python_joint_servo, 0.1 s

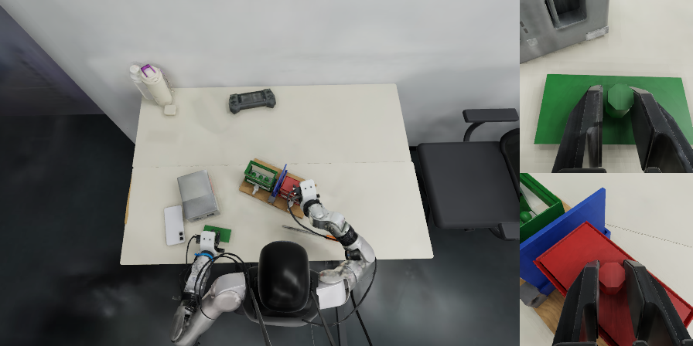R joints -44 -46 23 -24 86 47 -43, 344 -71 128, 78 30 -55, 37 -93 1, 16. L joints 40 44 11 -35 -43 16 1, 182 228 27, 79 -12 -60, -13 -99 2, 16. Camera 36 51 1104, 34 2 -94, 3 -100 -1
right.servo_j([-0.776, -0.808, 0.406, -0.417, 1.493, 0.823, -0.759])
right.gripper.move(0.016)
left.servo_j([0.696, 0.765, 0.193, -0.608, -0.749, 0.277, 0.013])
left.gripper.move(0.016)

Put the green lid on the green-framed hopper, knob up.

right.servo_j([-0.767, -0.809, 0.410, -0.413, 1.495, 0.824, -0.755])
right.gripper.move(0.000)
left.servo_j([0.666, 0.801, 0.172, -0.763, -0.773, 0.357, 0.097])
left.gripper.move(0.000)
